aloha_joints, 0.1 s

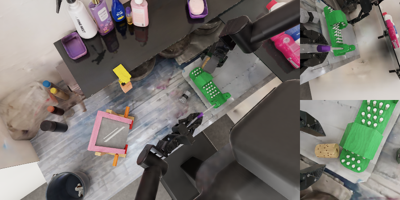R joints -101 -55 148 -111 -7 30 35, 346 -354 65, 5 -13 -99, 91 41 0, 72. L joints 5 30 -54 -85 -15 -27 -21, 141 -116 66, 8 -95 -30, -97 0 -26, 18. Camera 188 155 950, 18 -12 -98, -56 -83 0
[0.092, 0.526, -0.946, -1.486, -0.268, -0.471, -0.364, 0.17, -1.766, -0.964, 2.590, -1.941, -0.116, 0.523, 0.611, 0.70]

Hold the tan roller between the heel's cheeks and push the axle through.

[0.092, 0.526, -0.946, -1.486, -0.268, -0.471, -0.364, 0.00, -1.660, -0.909, 2.556, -1.821, -0.139, 0.479, 0.554, 0.71]
